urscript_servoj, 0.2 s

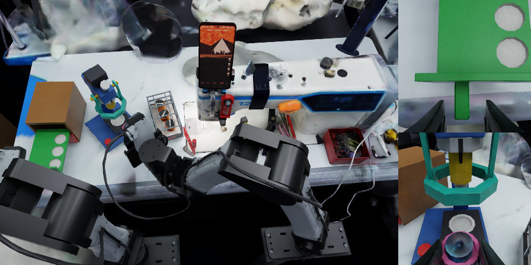R joints 64 118 52 52 28 7, 299 217 112, 80 56 -21, 57 -82 0, 30. L joints 72 92 58 -46 33 72, 183 469 91, 57 -4 -82, -5 -100 1, 34. Camera -105 65 826, 47 -4 -88, -8 -100 0
servoj([1.1137, 2.0582, 0.9129, 0.9068, 0.4950, 0.1146]) # right
rq_move(177) # right
servoj([1.2499, 1.6079, 1.0059, -0.7945, 0.5829, 1.2488]) # left
rq_move(167) # left

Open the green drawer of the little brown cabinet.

rq_move(189) # right
servoj([1.2490, 1.6110, 1.0165, -0.7987, 0.5851, 1.2481]) # left
rq_move(164) # left
